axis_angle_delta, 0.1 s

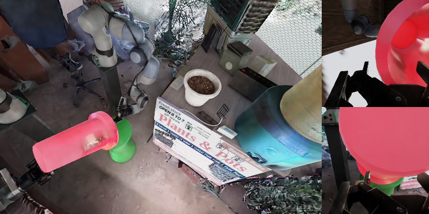R 338 -340 613, 1 100 -2, 100 -1 0, 88. L 345 69 612, 2 -89 46, 1 -46 -89, 88. Camera 868 -156 1540, -30 47 -83, 75 66 10

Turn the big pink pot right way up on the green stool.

right position: 0.1 0.6 1.0; rotation: 0.96 -0.17 0.24 0.8; gripper: 8.8
left position: -0.4 -0.2 0.8; rotation: -0.34 -0.30 -0.89 1.7
